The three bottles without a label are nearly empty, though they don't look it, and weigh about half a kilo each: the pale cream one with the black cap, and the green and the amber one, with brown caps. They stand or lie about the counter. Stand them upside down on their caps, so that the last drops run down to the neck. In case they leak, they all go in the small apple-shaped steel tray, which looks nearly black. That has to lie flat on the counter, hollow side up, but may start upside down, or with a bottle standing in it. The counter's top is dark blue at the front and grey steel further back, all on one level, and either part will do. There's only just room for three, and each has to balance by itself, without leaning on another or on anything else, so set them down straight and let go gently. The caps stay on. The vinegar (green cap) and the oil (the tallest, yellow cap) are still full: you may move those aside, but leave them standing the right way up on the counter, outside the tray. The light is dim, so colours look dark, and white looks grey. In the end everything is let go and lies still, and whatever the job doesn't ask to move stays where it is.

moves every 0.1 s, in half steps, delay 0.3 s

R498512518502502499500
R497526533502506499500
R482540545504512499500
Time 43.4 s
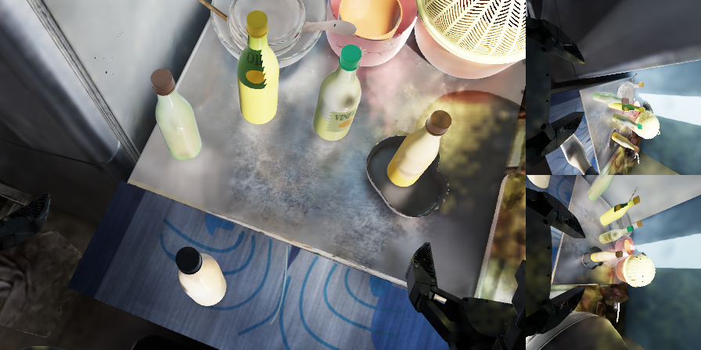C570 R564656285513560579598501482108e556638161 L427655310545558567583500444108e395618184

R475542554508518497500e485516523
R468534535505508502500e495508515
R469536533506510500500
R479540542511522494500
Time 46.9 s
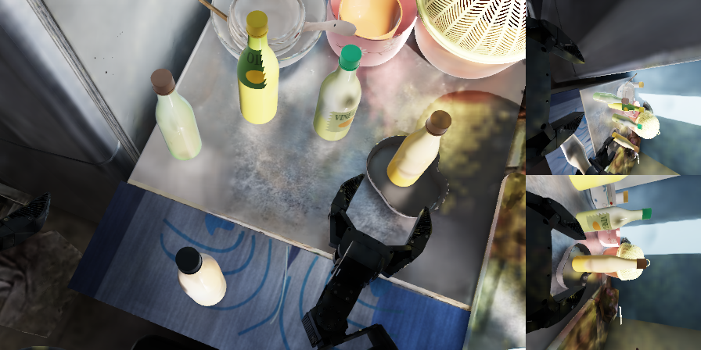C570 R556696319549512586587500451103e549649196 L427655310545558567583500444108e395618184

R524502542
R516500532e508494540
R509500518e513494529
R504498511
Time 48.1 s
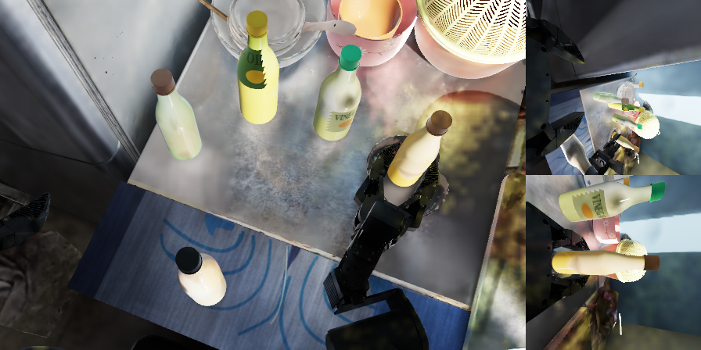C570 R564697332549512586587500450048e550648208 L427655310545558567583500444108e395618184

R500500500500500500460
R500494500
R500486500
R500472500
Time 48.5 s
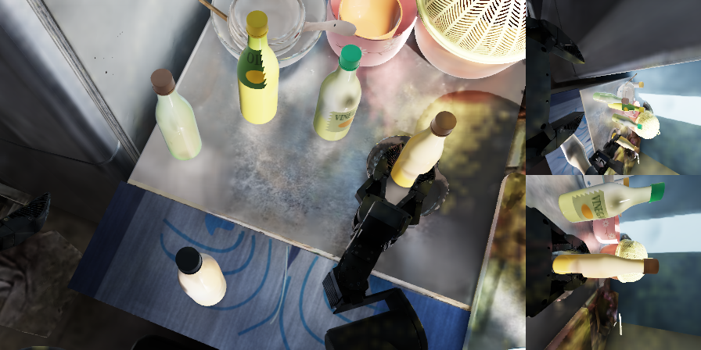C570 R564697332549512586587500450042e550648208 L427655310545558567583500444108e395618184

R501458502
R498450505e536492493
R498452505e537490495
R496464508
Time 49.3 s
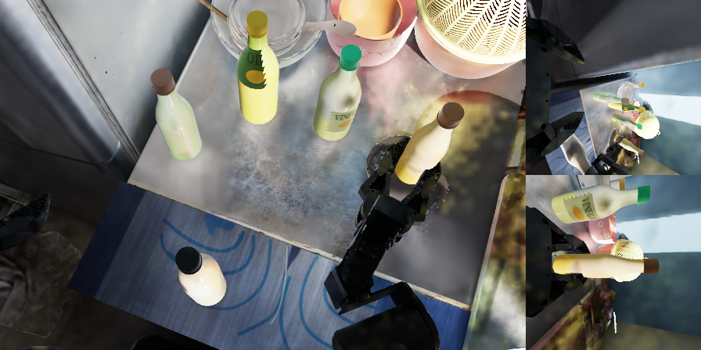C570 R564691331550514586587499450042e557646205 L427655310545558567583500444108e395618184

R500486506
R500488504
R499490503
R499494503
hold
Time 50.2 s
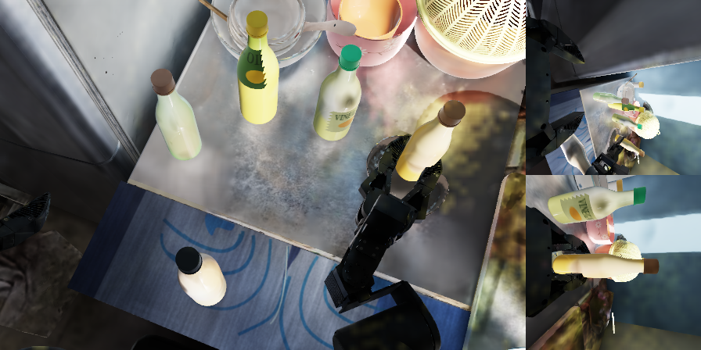C570 R564689332549512586587500450042e558646205 L427655310545558567583500444108e394618184

R501462487495494491490 L507508506
R507452478492488484490 L513512506502500499500e475482503
R506454476490482478490 L517514506503498497500e470472498
R512452474488480473490 L520522497503500497500
R512456474487478471490 L522522496503500497500
R511458477488478468490 L522522496503498497500e482478498
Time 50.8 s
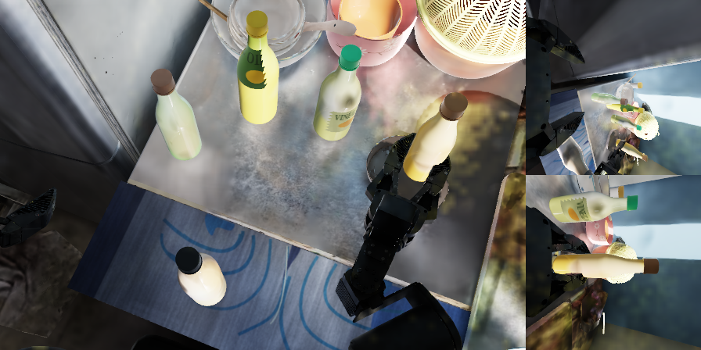C570 R565681329545512589589490456042e567643200 L428656311545557569584500445108e392617184

R513460478490480467490 L521520499505498496500e473474501
R512460481492482467490 L521524494503500497500
R515462482493482464490 L521524494503498497500
R513466484493482464490 L522520496504498494500e479484506
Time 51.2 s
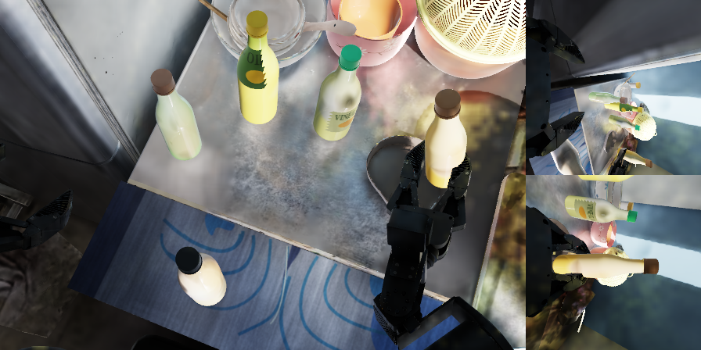C570 R567673324533511594590467472042e581634194 L432659312545553572584501446108e390613184

R513468484493484464490 L520520497504498494500e468480512
R514470486495486463490e530462483 L519524495505500496500
R512470487497486463490e526464484 L520522497505500496500
R516474486498488465490 L520522497505498496500e485498512
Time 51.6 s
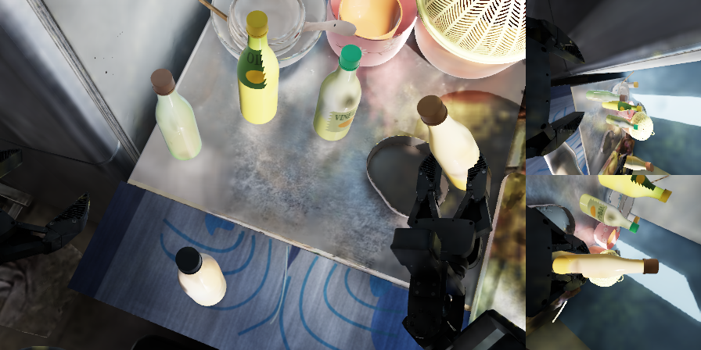C570 R569666321523509597582444486042e591624191 L436663312545548575585501448108e387611184

R514476486497488463490 L520518501507498495500e480498516
R513476489499488462490 L522522496505500496500
R512476491501490461490 L518520498505498496500
R514480491501492461490 L518516502506498493495
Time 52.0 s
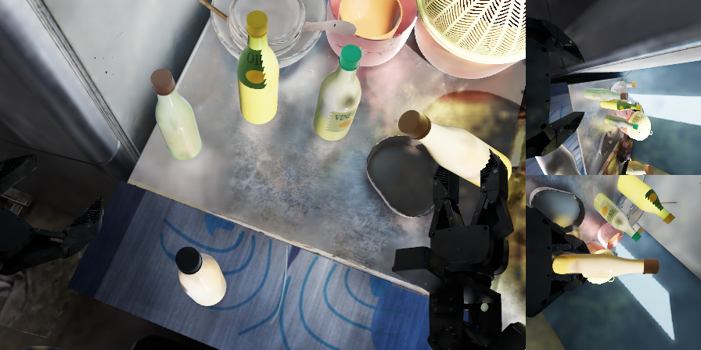C570 R571660319514507599565424496042e597617188 L440666312545543578586501449108e385610186

R512480491501492463490 L516518503507498495495e491510516
R512482493503494461490 L516518503507498495495e488510519
R513482495503496461490 L521520499507500495500
R511484496503498463490 L518520502507498495500
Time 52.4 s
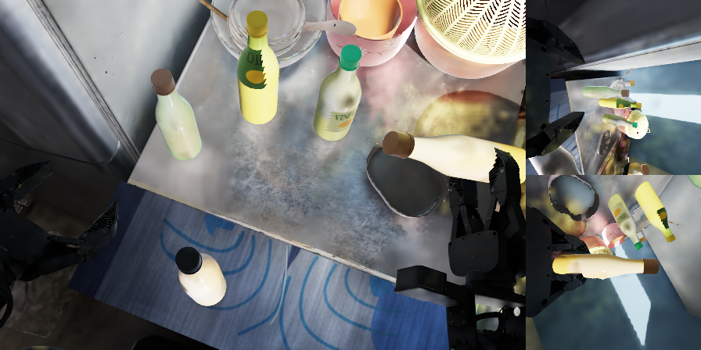C570 R572656317507503600542409500042e600611187 L443670312546538580587501450107e385612187

R510484498504498460490 L517518505507496495500
R510486498503498461490 L517516505507498495500e498518518
R510488498503500461490 L517516505507498495500e493516522
R511488500504502460490 L517518505505500496500
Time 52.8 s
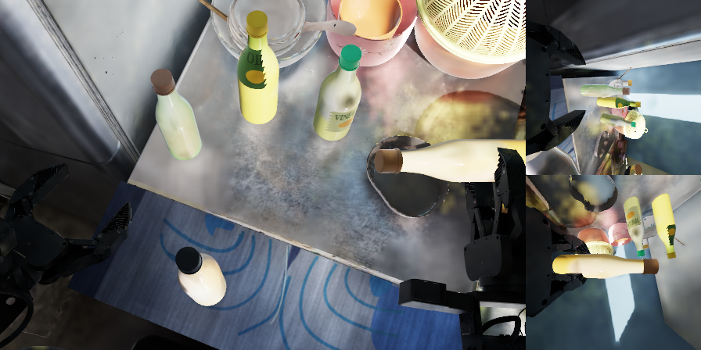C570 R573653316503500600515401499042e602608187 L446673313546533583587501451103e385615189

R509490501505504462490 L518518504507498495500
R510492503505506462490 L515518507507498495500
R508492504505506462490 L515520505507498495500e505522519
R507494506505506462490 L514516508507498495500e500522523
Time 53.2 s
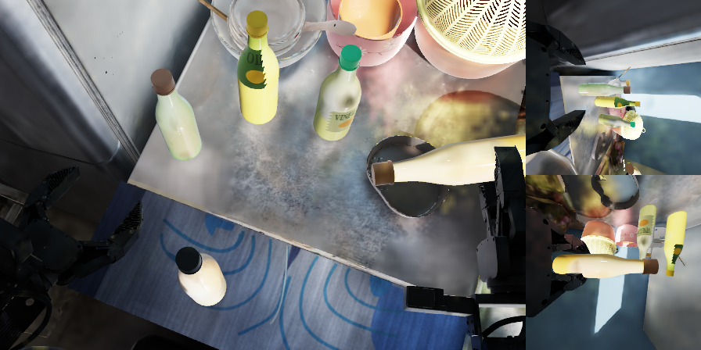C570 R574651316501497600485401498042e602607188 L449676314545527585588501453103e386619192

R509496507504508460490 L517518506507500495500
R509496507503510461490 L516516509507498495500
R507496508503510463490 L514518510507498495500
R506496511503512463490e484528514 L515516512507498495500e506524528
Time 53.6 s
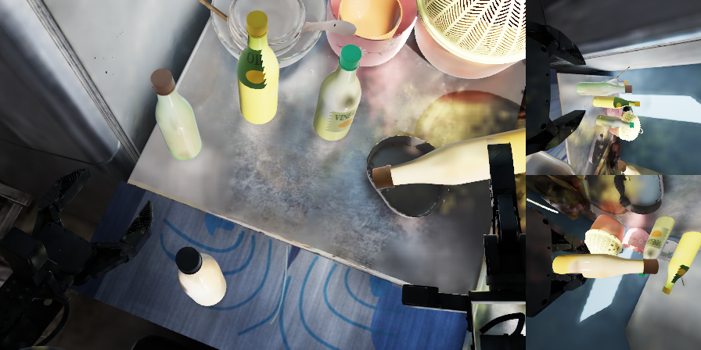C570 R574650317503494600458409496042e601610190 L451680315545521587589501454103e388624195

R506498511503514463490e483528517 L515518512507498495500e503524531
R508498510504516464490 L517518511508500497500
R507500512501514463490 L515518512508500497500
R504498516501514463490 L514516514507498495500
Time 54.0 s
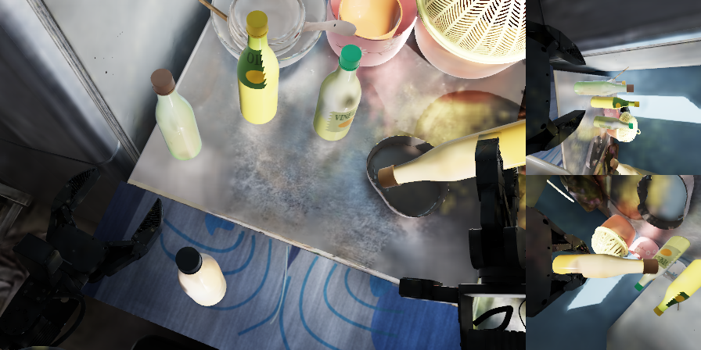C570 R573650319507493600434425499042e598614193 L454683317543515589590500456103e391629199

R506498517502516465490 L514516516507498495500
R502500518500518466490 L515516518507498495500e508524538
R502502518498518467490 L513516519505500496500e503522542
R502504523499518468490 L516516520506502498500
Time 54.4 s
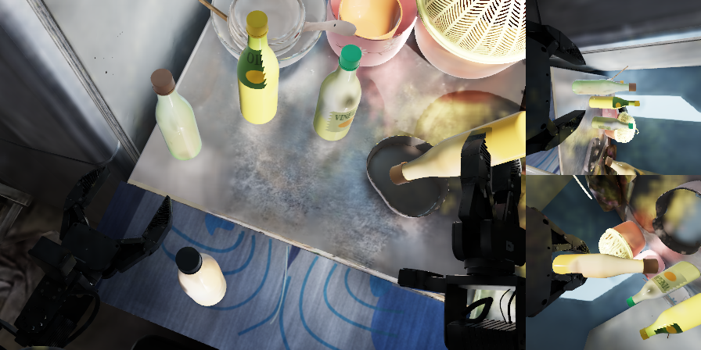C570 R573652321514492599416446507042e596619198 L456686320543510590590501457103e395634204

R503504525499520468490 L514514520506500498500
R500506528497520469490 L515512522505498496500
R500510530493520470490 L515510524e509518537
R500510530495518476490 L515506522e499512537
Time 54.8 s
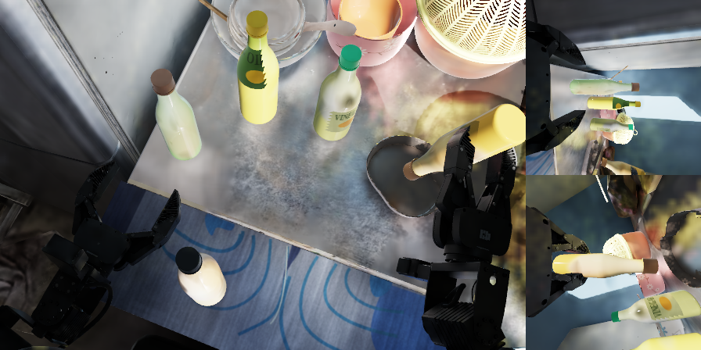C570 R572656325524490597407470520042e592622203 L458689324543505590590500457103e397639210

R499508526498514482490e476520522 L513502519502502499500
R499508522497512486490 L509504514
R503502509500508496490 L505502509
R503502508502504499490 L504500505
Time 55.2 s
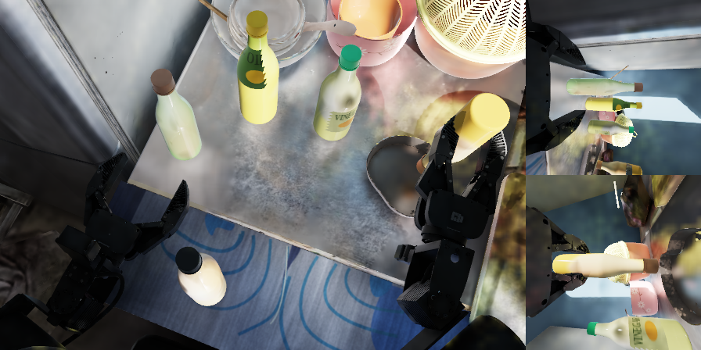C570 R572660330534490593406492533042e589626209 L461691328542502591591500458103e399642215

R504502511 L505500502e491500516
R504504511502502499490 L505500502e490500519
R505500509502502499490 L505500502
R505498507502504499490 L503500503
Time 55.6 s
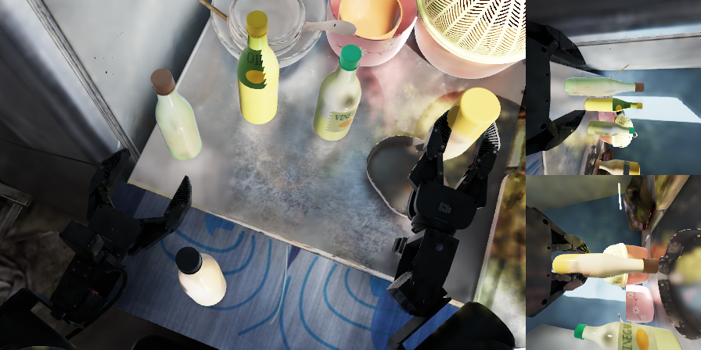C570 R571662333538489592407499538042e586628211 L461691330542502591591500458103e400642217

R503498508 L501500504
R503498509502502499490 L503500503
R505498507 L503502503
R504494505
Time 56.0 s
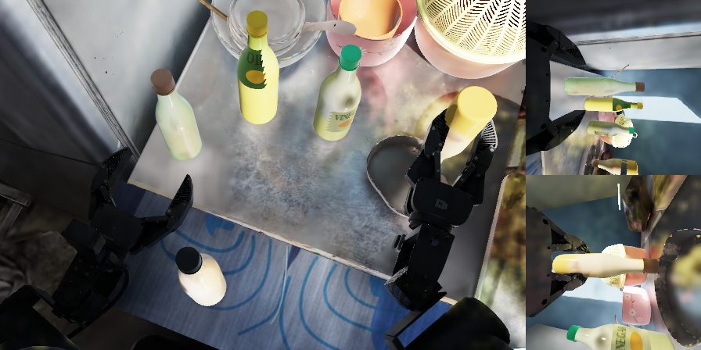C570 R572664334539490591408501539042e584629213 L462691330542502591591500458103e398642219

R501492502
R503492501
R503492501
R503492501
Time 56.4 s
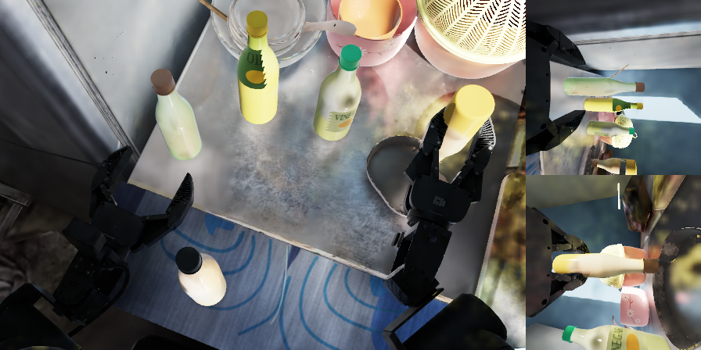C570 R572665335539490591408502540042e583630214 L462691331542502591591500458103e399642220

R503494501
R502496499
hold
hold
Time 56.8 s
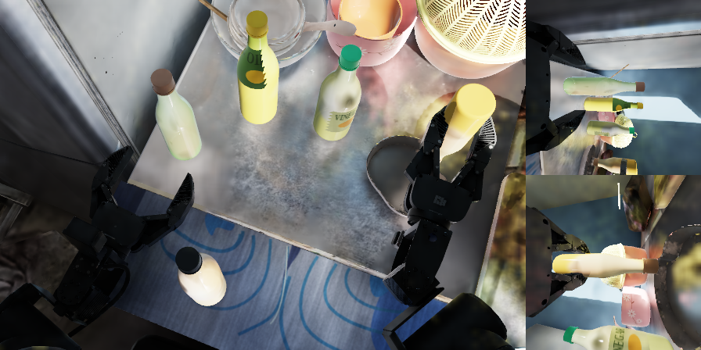C570 R572664336539489591408501540042e583630214 L462692331542502591591500458103e399643220

hold
R498510501
R496522501
R494522500
R494520500
R494520500502500499490
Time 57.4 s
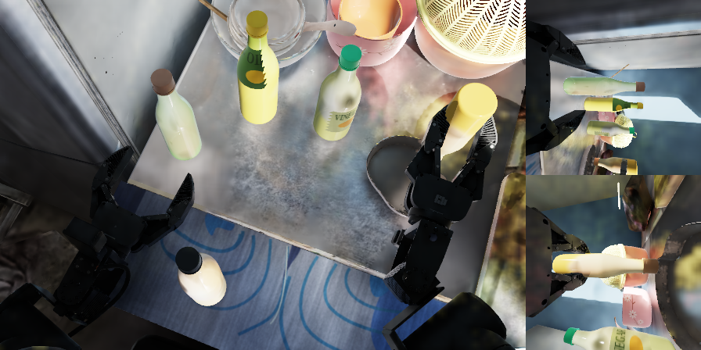C570 R572665336540488591408500540042e582630214 L462692331542502591591500458103e399643220

R494520500
R496516500
R497514499
R497516499
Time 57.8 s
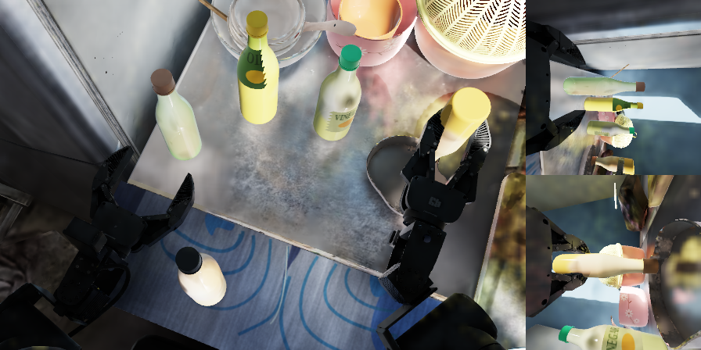C570 R572668336540488591409500540042e579632216 L462692331542502591591500458103e399643220

R495516498
R497512499
R497510499
R497508499
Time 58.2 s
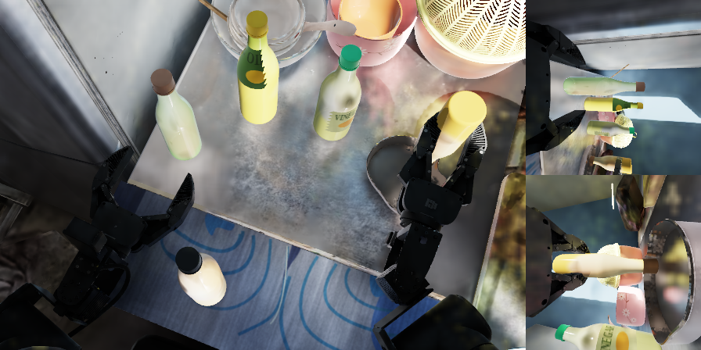C570 R571671336540487591409500540042e577634216 L462692331542502591591500458103e399643220

R497508497
R497508497
R497508497
R497508497
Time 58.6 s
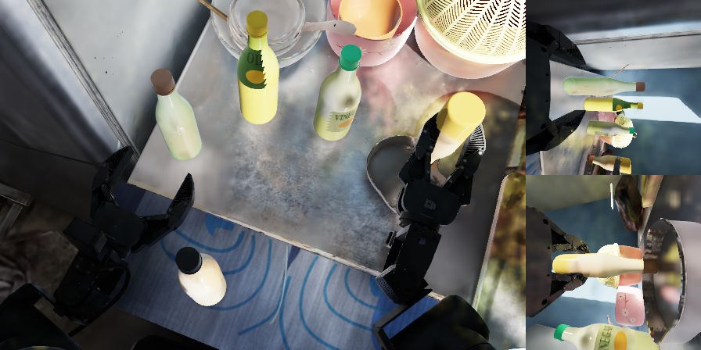C570 R571671336540487591409500541042e576634216 L462692331542502591591500458103e399643220

R497506499
R497506499
R497506499
R497506499
R499506498
R499504498
R499504498
R499504498
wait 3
R499502498500500500529
R500502500500500500529
R500500500500500500526
R503494503500500500511
R505494502
R505494502
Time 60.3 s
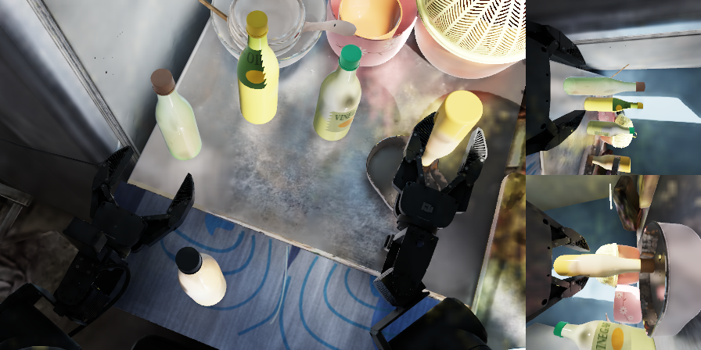C570 R570673336540488591408500540063e576634216 L462692331542502591591500458103e399643220

R503496501
hold
R497492492 L508498523502498499500
R494484483 L517498547502496499500
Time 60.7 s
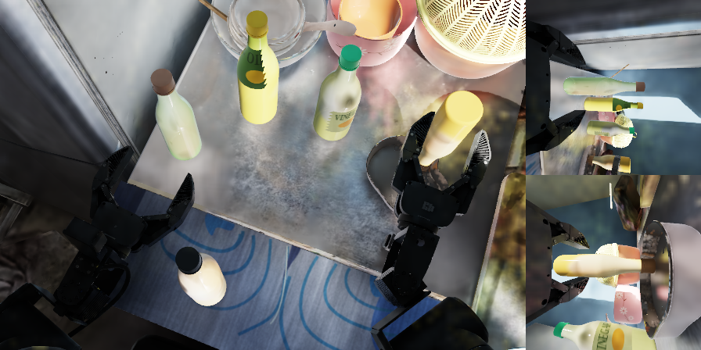C570 R571672336539488591408501540069e577634216 L462692331542502591591500458103e399643220

R483472466 L523494557
R477464449 L522496554
R482478462 L512498534
R482478464 L508498523
R481472460 L509500518
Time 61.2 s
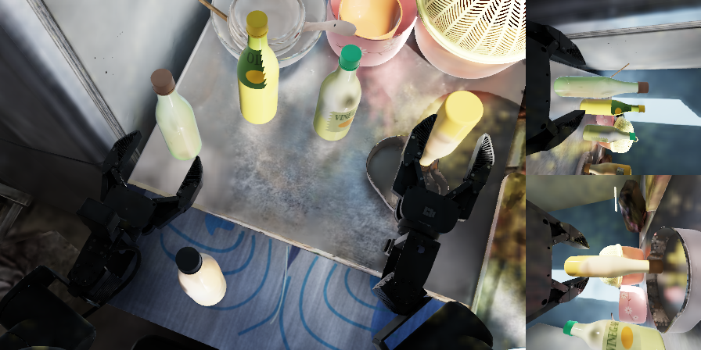C570 R569667331540487591409500541069e581632213 L465692339540501591591500460103e403645224

R481476465 L508498516e496502525
R489492481 L506498511e491500522
R495500493 L505498507
R499504496 L501498504502500499460
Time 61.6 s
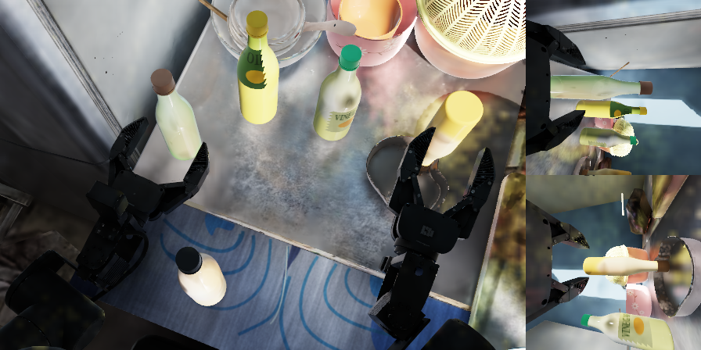C570 R566661324540487591408500540069e586629208 L467692344540501592592499460103e405646228

R499504496 L498500501501498502460
R499504496 L500500500500500500460
R497504497 L501498497500500500460
L497500499500500500460
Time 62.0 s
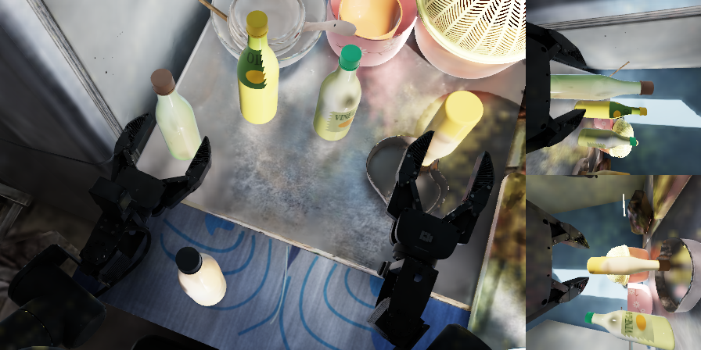C570 R565660323540488591408500540069e587628207 L468691345540501592592499460099e404646231

L499500498500500500460
L500500500500500500460
L498500501500500500460
L498500501500500500460
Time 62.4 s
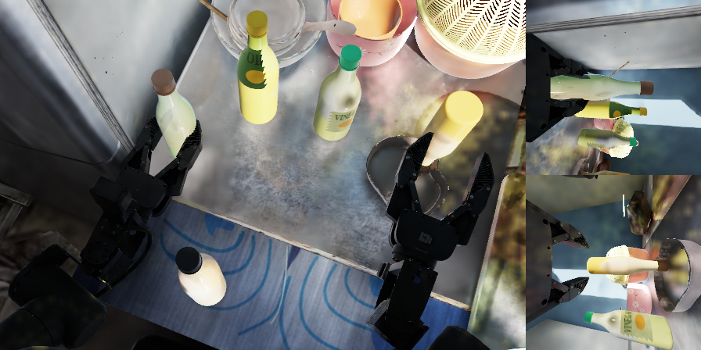C570 R565661322540488591408500540069e587628207 L468691345540501592592500460047e404646231

L500494500
L500486500
L500476500
L499468503
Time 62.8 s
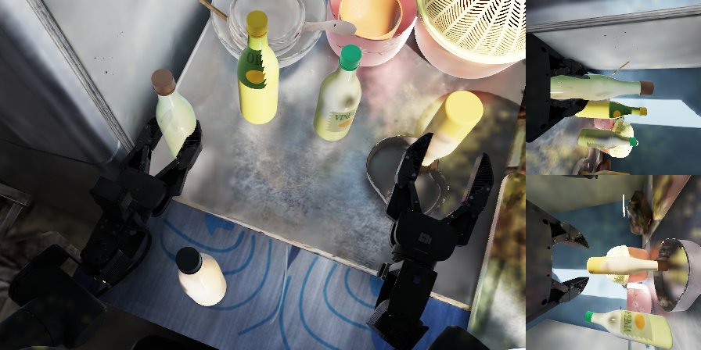C570 R565661322540488591408501540069e587628207 L468691345540501592592500460047e404646231

L500466504
L498474505
L500478504
L498480505
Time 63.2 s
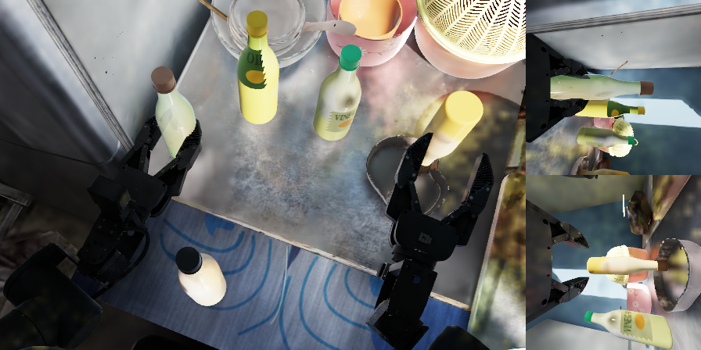C570 R565661322540488591408501540069e587628207 L468689344540502592592500460047e401645229

L498478505
L498478505
L498478507
L498478507
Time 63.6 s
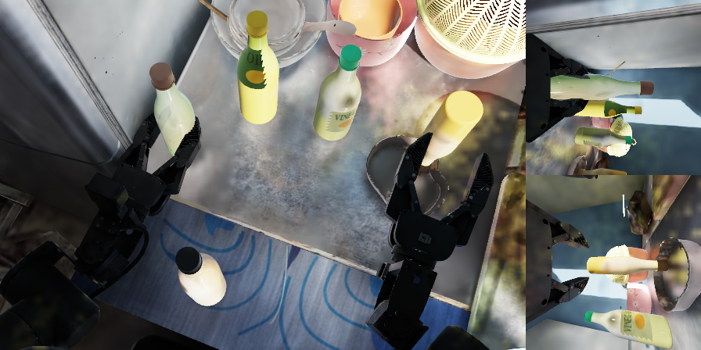C570 R565661322540488591408500540069e587628207 L468686344540502591592500460047e400644229

L498482505
L500486504
L498488505
L498488505
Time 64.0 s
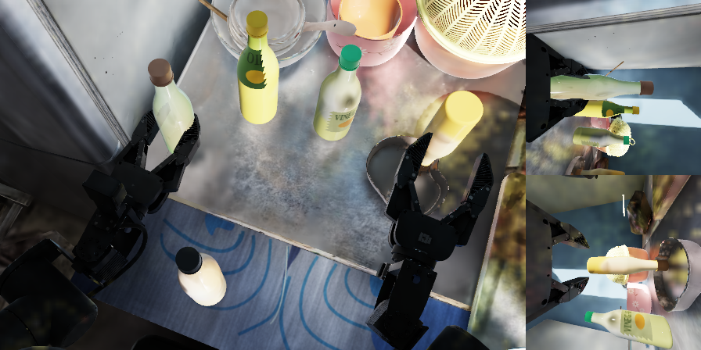C570 R565661322540488591408500540069e587628207 L468684344540502592592500460047e398644228

L498488505
L500488506
L500490504
L500494504
L499496503
